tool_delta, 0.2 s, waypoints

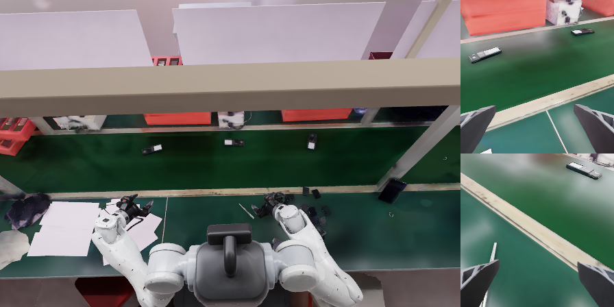R 121 1285 553, -49 63 61, 75 -5 66, 80. L -429 1179 523, 30 56 77, 93 -1 -36, 80. Camera 1354, -2 84 55, 100 2 0

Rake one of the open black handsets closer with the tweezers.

R471455509504494500500
